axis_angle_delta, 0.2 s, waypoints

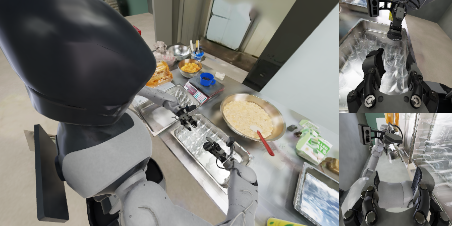R 427 -175 175, 0 99 -10, 1 -10 -99, 71. L 421 -56 176, 3 -99 -13, -97 -6 23, 44. Camera 81 -256 843, 34 48 -81, 81 -58 0

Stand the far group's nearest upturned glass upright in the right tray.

right position: -0.5 1.5 0.4; rotation: 0.99 0.13 -0.03 6.2; gripper: 7.2
left position: 0.2 -3.4 0.3; rotation: -0.89 -0.32 -0.31 8.4; gripper: 2.9
